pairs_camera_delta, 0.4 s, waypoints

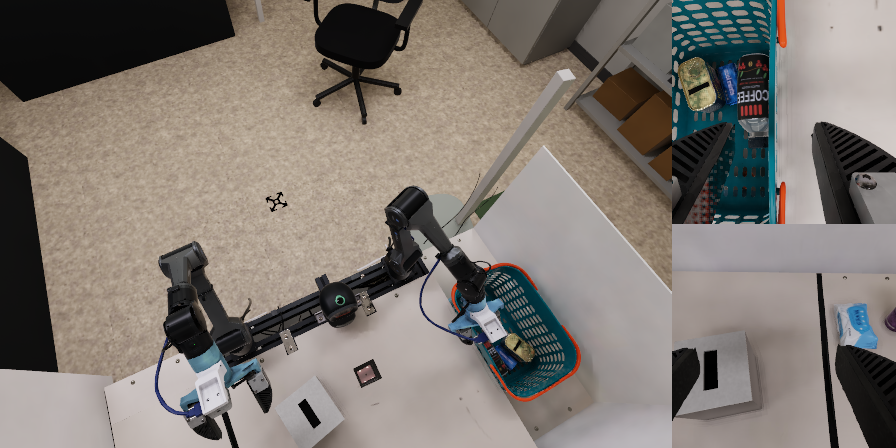R -198 407 760, 37 89 28, -89 42 -19, 93. L 418 323 1064, 31 74 59, -90 43 -6, 52. Camera 1352, 0 -42 -91

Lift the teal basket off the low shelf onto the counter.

L: position x=+31 y=+70 z=+58 rotation rx=+0.2 ry=-0.5 rz=-0.1 grip=-1
